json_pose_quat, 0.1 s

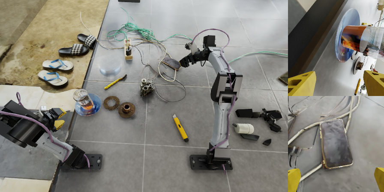R 613 -256 114, 53 51 -68, 68 -73 -2, 94. L 209 441 76, 61 -55 -57, 44 -36 82, 60. Camera -146 23 861, 53 -1 -85, 0 -100 2
{"right": {"position": [0.613, -0.256, 0.114], "rotation": [0.153, -0.855, -0.333, -0.367], "gripper": 0.094}, "left": {"position": [0.209, 0.441, 0.076], "rotation": [0.423, 0.805, 0.372, 0.184], "gripper": 0.060}}

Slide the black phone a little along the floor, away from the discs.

{"right": {"position": [0.615, -0.256, 0.109], "rotation": [0.153, -0.855, -0.332, -0.367]}, "left": {"position": [0.208, 0.441, 0.076]}}
